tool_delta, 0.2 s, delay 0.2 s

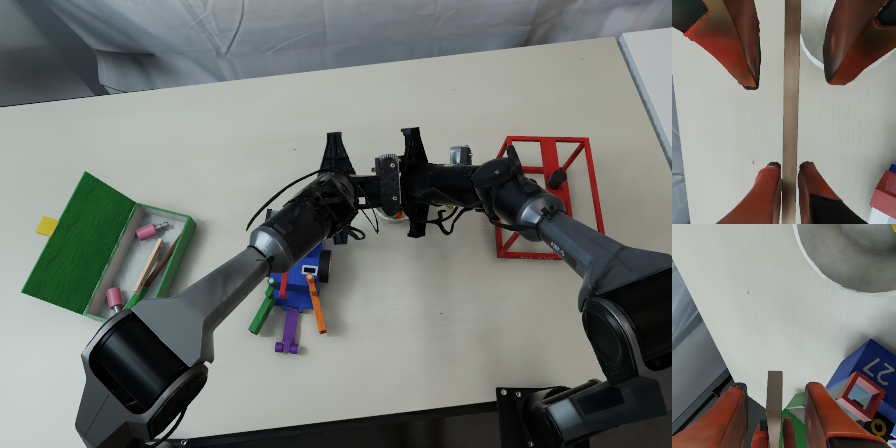R 48 723 378, -65 65 40, 6 57 -82, 22. L -16 720 372, 8 82 57, 5 57 -82, 5. Camera 867, -3 92 39, 100 4 0

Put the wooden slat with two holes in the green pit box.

R500500477500500500501 L500500500500500500495
